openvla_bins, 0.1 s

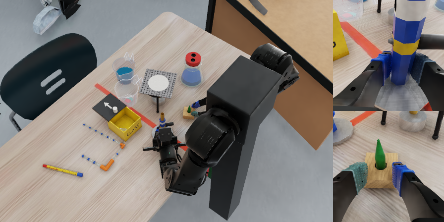R 109 -5 1417, -94 12 33, 9 -83 56, 29. L -16 69 1370, -14 -69 71, 99 -12 8, 22. Camera 1206, 1 -56 -83

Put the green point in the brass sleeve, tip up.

126 128 129 128 128 128 83 128 128 128 128 128 128 0
